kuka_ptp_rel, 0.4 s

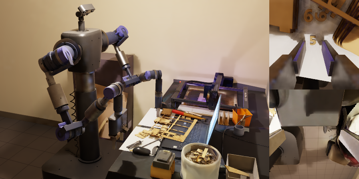R joints 117 -68 -67 -105 13 139 -5, 412 -487 121, -2 -2 -100, -1 -100 2, 90. L joints 49 103 -60 -72 -13 111 -67, 465 118 26, 0 -1 -100, 27 -96 1, 26. Camera 940 -1676 895, -32 88 -34, 94 34 0

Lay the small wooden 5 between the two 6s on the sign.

L: PTP_REL {A1 -0.10, A2 -2.26, A3 3.34, A4 0.25, A5 -3.70, A6 -1.91, A7 -2.38}
L: GRIP(24.8)
